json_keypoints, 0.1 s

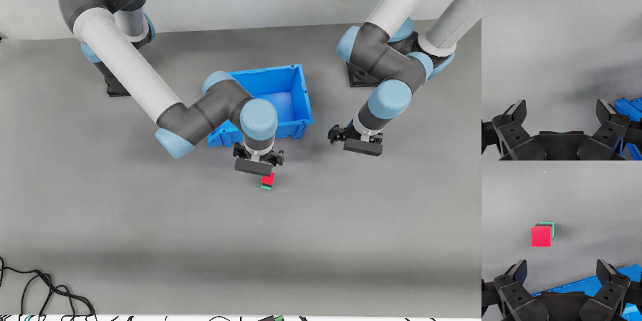R 454 52 205, 0 0 -100, -22 -97 0, 85. L 391 345 164, 0 0 -100, -25 -97 0, 85. Camera 698 39 961, -31 -5 -95, 1 100 -6
{"right": {"points": [453.4, 51.9, 325.1, 465.6, 103.0, 205.1, 442.1, 0.9, 205.0]}, "left": {"points": [391.2, 344.8, 284.0, 377.7, 294.2, 164.0, 403.7, 395.8, 164.1]}}

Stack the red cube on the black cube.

{"done": true}
